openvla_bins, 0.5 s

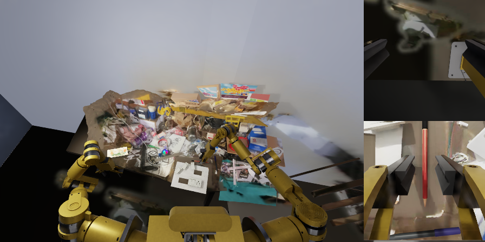R 147 300 1292, -25 61 75, 11 -75 65, 28. L -450 362 1110, -2 65 76, 100 2 1, 91. Camera 1198, 1 -66 -75

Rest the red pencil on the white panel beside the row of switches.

128 130 132 128 128 128 79 128 128 128 128 128 128 255
